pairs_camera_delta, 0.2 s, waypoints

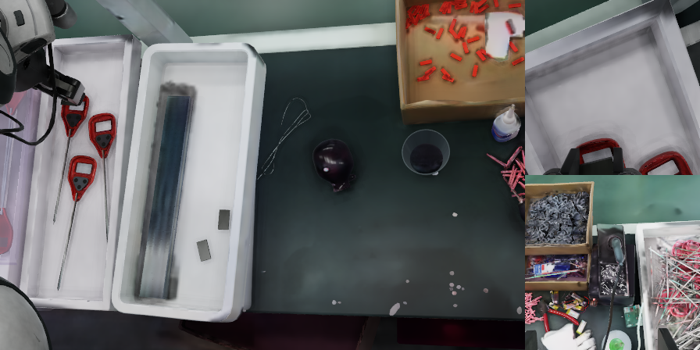R 556 20 463, 23 -31 92, 97 1 -24, 89. L -290 -121 1011, 26 21 94, 88 36 -32, 29. Camera 985, -25 -20 -95

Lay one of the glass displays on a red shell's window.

L: position x=+3 y=+3 z=+11 rotation rx=+0.1 ry=-0.3 rz=+0.1 grip=-25
